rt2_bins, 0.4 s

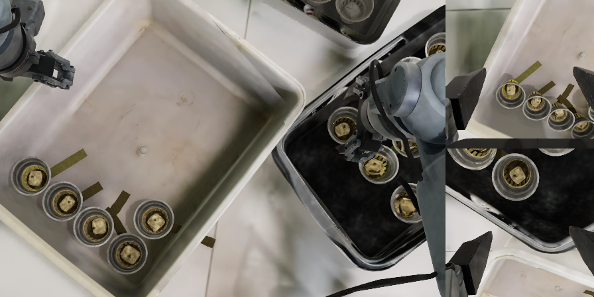R 472 -172 151, 3 24 -97, -97 -23 -9, 71. L 348 243 215, 4 1 -100, 25 -97 0, 77. Camera 191 -98 1189, 17 7 -98, 39 -92 0

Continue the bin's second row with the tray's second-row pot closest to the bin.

0 140 115 103 135 123 119 74 128 128 128 128 128 128 64
